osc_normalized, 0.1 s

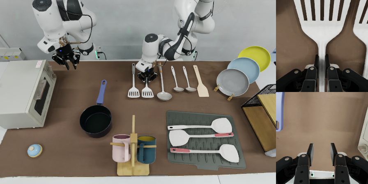R 426 -376 234, -1 0 -100, 8 -100 0, 34. L 369 49 19, 8 -1 -100, 0 -100 1, 13. Camera 1056 -53 883, -58 4 -82, 3 100 2

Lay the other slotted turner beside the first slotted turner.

[0.000, 0.000, 0.000, 0.000, 0.000, 0.000, 0.22, 0.001, 0.002, 0.001, -0.002, 0.002, -0.004, 0.99]
